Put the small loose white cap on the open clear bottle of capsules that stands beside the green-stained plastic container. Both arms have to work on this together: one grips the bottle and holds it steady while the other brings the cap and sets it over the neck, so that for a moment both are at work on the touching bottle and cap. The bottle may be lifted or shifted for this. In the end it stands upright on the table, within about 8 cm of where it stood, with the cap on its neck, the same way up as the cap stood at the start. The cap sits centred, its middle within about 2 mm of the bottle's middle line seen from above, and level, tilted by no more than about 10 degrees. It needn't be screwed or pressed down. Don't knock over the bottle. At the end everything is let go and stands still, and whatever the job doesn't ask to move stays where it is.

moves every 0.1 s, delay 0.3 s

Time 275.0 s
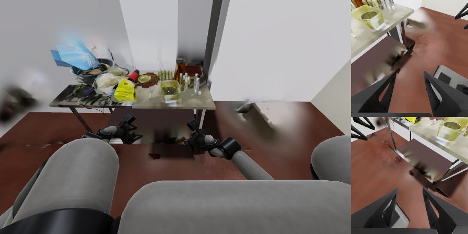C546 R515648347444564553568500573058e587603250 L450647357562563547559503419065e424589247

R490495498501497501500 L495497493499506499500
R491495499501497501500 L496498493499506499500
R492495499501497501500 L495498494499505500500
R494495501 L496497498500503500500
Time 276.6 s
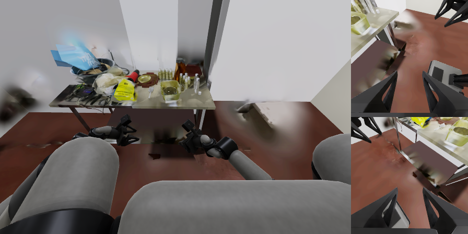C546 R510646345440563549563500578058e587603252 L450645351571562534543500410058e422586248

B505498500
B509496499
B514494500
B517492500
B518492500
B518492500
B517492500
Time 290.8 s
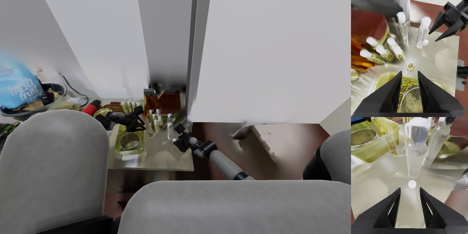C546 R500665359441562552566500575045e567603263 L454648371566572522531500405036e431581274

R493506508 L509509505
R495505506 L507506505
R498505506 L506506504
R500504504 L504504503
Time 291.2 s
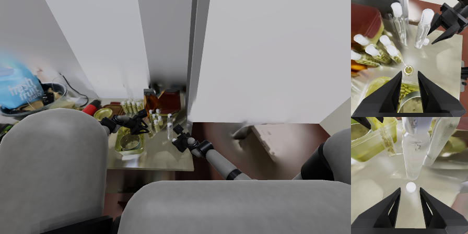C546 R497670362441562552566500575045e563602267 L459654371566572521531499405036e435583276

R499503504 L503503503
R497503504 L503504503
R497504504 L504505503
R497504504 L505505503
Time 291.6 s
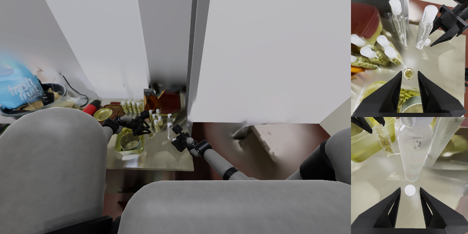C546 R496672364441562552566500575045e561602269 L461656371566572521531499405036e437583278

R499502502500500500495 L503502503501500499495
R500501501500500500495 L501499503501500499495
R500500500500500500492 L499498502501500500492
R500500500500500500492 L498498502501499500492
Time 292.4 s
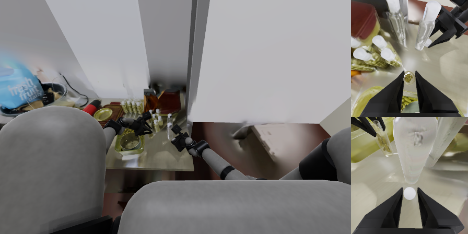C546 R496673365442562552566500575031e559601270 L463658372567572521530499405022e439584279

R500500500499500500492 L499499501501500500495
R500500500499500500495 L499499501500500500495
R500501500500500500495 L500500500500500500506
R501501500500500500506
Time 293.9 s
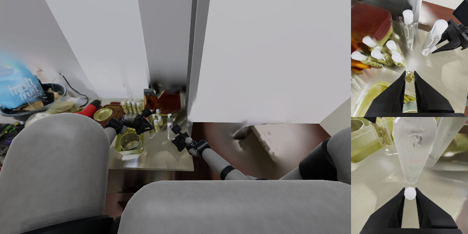C546 R496673365441562552566500575024e559601270 L464654373560572537552501415019e435587270

L502502498500482500500
L507502497500482499500
L509502497500482498500
L508502498500481499500
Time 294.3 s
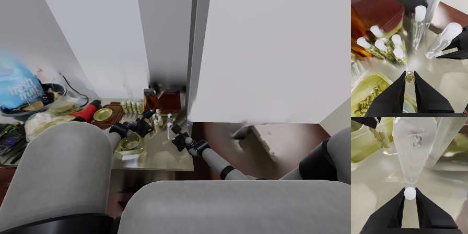C546 R496673365441562552566500575024e559601270 L464655372547573550572501431019e437593263

L507501498500481499500
L509501498500482498500
L508501498500482499500
L507501498500481499500
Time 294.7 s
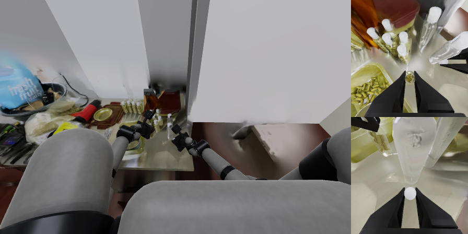C546 R496673365441562552566500575024e559601270 L466655372533572561588501452019e444599259

L507500499500481499500
L505500499500481499500
L505500499500482499500
L505500499500482499500
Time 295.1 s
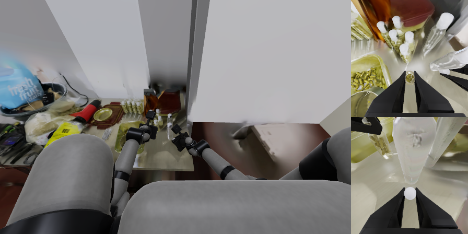C546 R496673365441562552566500575024e559601270 L467655371516572567597501476019e455604256

L506502498500485499500
L507504498500488499500
L505505498500491500500
L504507499500494500500e525502500
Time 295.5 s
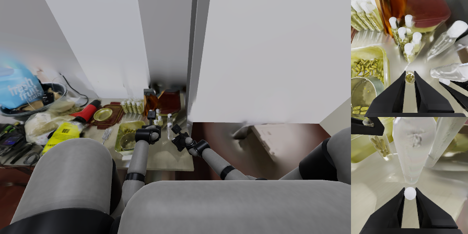C546 R496673365441562552566500575024e559601270 L469655371500572570600500500019e467607256

L502508499500496500500e524501500
L504507499500497498500
L503504500
hold
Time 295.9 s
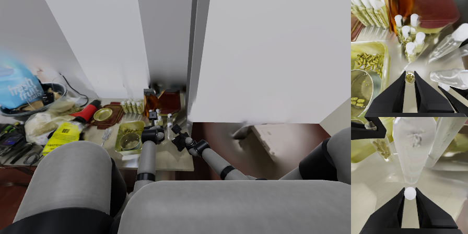C546 R496673365441562552566500575024e559601270 L469656371492571570600501510019e475608256

hold
hold
hold
L501501500500500500532
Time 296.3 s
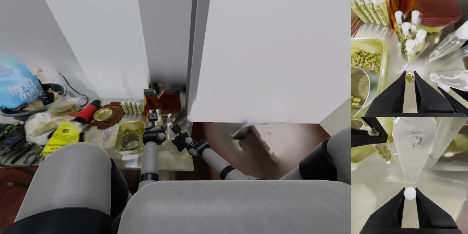C546 R496673365441562552566500575024e559601270 L469657371492572569599500511019e478608256

L501500500500500500532
L501500500500500500522
L500500500500500500505
hold
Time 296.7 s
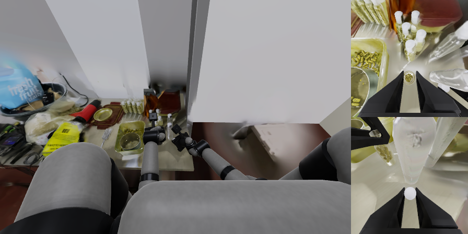C546 R496673365441562552566500575024e559601270 L469658371492572569599500511046e478608256

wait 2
L501503500503500500500
L500507500507500501500
L500514498510500501500
L500518496511501501500
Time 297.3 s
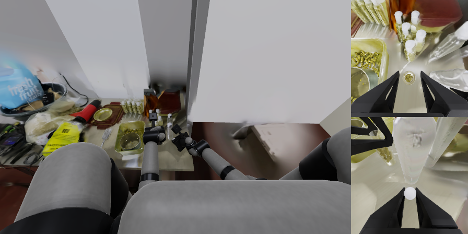C546 R496673365441562552566500575024e559601270 L469657372492570571599500511049e478608255

L500516496509501501500e506502489
L497513496507500502500e505501493
L499510498507499501500
L501508500507500501500
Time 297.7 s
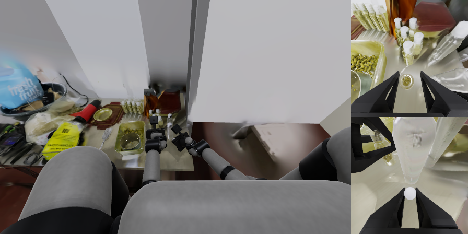C546 R496673365441562552566500575024e559601270 L469662372491557582599500511049e479609252

L501508499506500501500
L498508498505500501500
Re500500500 L498506498503500500500e495500500
L498505499503500500500
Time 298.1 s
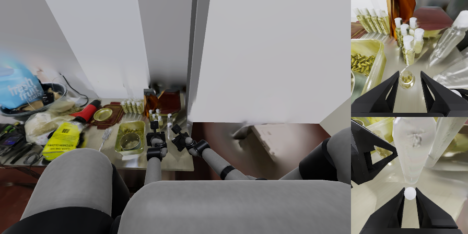C546 R496673365441562552566500575024e559601270 L470664372491549587599500510049e480609250

L498503499502499501492
L498502500501499501492
L498500500501500500485
L499500500500500500485
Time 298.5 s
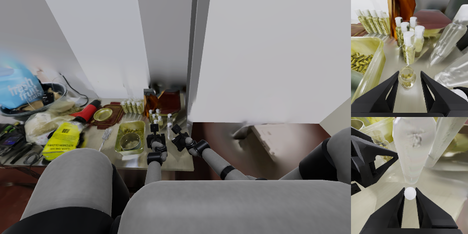C546 R496673365441562552566500575024e559601270 L470667371491546588599500511047e480609250

L499499500500500500485
L499500500500500500485
L499500500500500500492
L499500500500500500492
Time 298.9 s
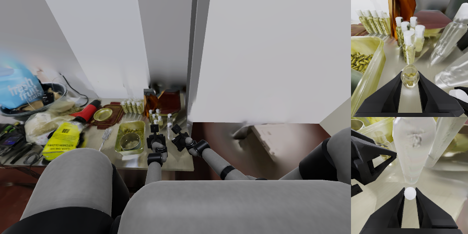C546 R496673365441562552566500575024e559601270 L470666371490545589599500511033e479609250

L499500500500500500492
hold
hold
hold
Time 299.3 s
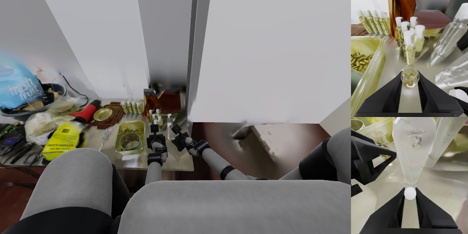C546 R496673365441562552566500575024e560601270 L470666371490545589599500511032e479609249

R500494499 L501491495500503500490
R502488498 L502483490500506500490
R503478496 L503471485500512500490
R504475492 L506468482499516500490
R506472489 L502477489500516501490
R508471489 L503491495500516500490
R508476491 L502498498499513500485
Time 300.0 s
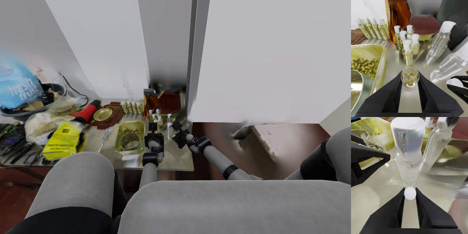C546 R496663366441561553566499575024e563601268 L470656367503545589600500497032e474610243

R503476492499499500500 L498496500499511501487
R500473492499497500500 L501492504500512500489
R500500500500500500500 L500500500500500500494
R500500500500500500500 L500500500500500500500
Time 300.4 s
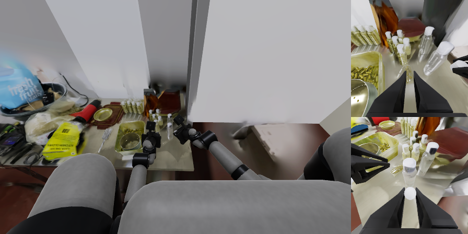C546 R499651364441561552566500575024e569601266 L472653365520546587597499478007e466610239

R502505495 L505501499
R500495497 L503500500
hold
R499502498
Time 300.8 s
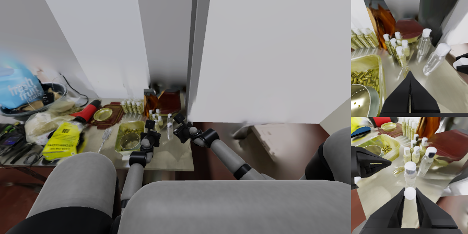C546 R499648363440561552565499576024e571601265 L472653366524546586596499473000e464609239

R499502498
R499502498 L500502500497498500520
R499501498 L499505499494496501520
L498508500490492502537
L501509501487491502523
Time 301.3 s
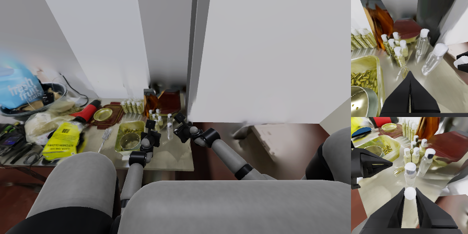C546 R499648363440561552565499576024e572601265 L472653366524547585596499474003e464609240

L502509502486490502521
L500507502488490502510
L501504502492493501506
L501506500493494501500
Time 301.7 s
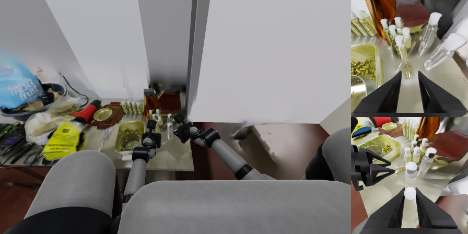C546 R499648363440561551565500576024e571601265 L471659364513563577599498486042e467609243

L500509499492494501500
L502509499491494501500
L502505501493495501500
L502504501494496501500
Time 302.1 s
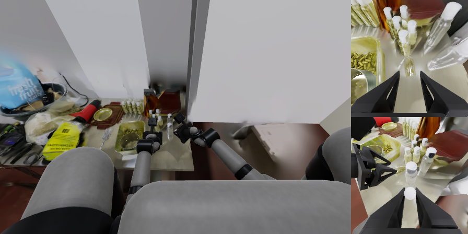C546 R499648363440561551565500576024e571601265 L470661364504571570600498495047e471609249

L501506500493496501500
L501505499495497501500
hold
hold
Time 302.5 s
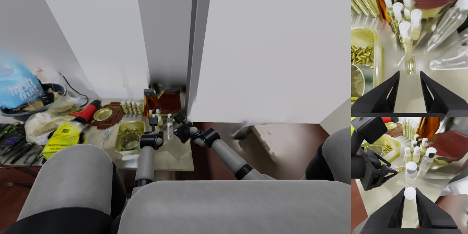C546 R499648363440561552565500576024e571601265 L471663364500578563600500501047e474609253

hold
hold
hold
hold
hold
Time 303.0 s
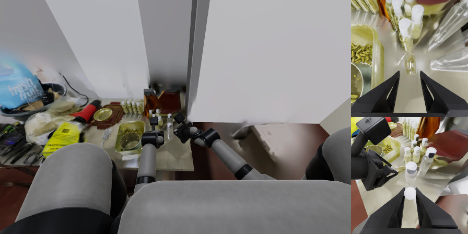C546 R499648363440561552565500576024e571601265 L471663365498578562600500502047e475608254

L500505503
L500511507500499500500
L500512510
L499508511
L499505510
L499504508
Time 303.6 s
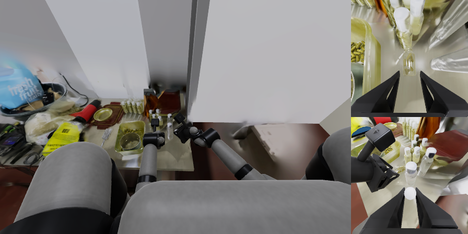C546 R499648363440561552565500576024e571601265 L471668365498580560600500503047e475608256

L499504507501499500500
L499504506e507499505
L499503507
L501504507
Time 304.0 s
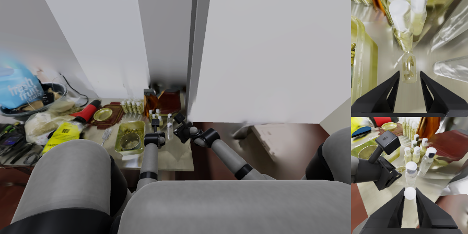C546 R499648363440561552565500576024e571601265 L471671368498580561600500503047e476607259

L502502505
L500499504502499499495
L499498503502499499495
L500498502501500500490
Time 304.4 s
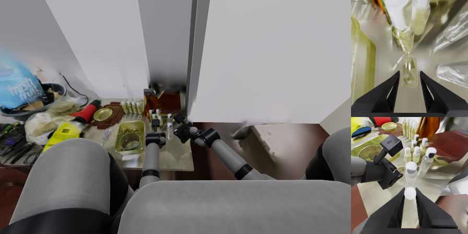C546 R499648363440561552565500576024e571601265 L471673369497579561600501504047e478606261

L500499502501500500490
L500499502501500500490
L500499501501500500490
L500499501500500500495
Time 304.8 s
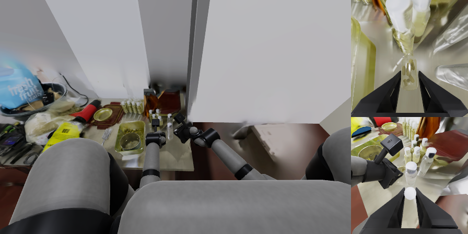C546 R499648363440561552565500576024e571601265 L471672370497579561600500505034e478606261

L499499501500500500495
L499500500500500500495
L499500500500500500505
hold
